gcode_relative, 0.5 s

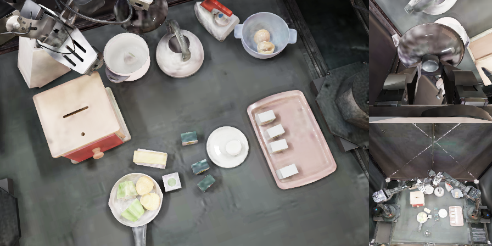R 316 -31 199, 15 34 -93, -89 45 2, 27. L 251 101 155, 18 -31 -93, 87 50 0, 46. Camera -94 -8 709, 25 -6 -97, -30 -95 -2

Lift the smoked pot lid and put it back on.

T1 G91 G1 X-19.1 Y40.2 Z-60.2 A-4.8 B0.9 C4.9 S16.3
T2 G91 G1 X-31.1 Y55.9 Z17.3 A-7.9 B-4.7 C1.5 S47.1
